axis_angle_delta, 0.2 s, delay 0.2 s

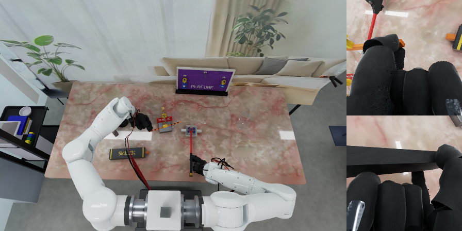R 310 -134 64, 81 57 -13, 18 -3 98, 24, tips 1 -136 190, 10 -163 184, -26 -133 97, -14 -131 88, 7 -125 77. L 445 107 183, -63 -73 -26, 25 13 -96, 6, tips -31 142 188, -29 142 179, -41 124 94, -31 125 85, -12 122 85. Camera -35 -34 1326, 45 1 -89, 2 -100 0

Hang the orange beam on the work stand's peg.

right position: 0.1 -0.6 3.2; rotation: -0.82 -0.49 0.29 1.7; gripper: 0.0; thumb: 0.0 0.0 0.0; index: 0.0 -0.1 0.1
left position: 2.0 0.1 -0.2; rotation: -0.67 0.27 0.68 0.8; gripper: 0.0; thumb: -0.1 -0.1 0.0; index: 0.0 0.1 0.0
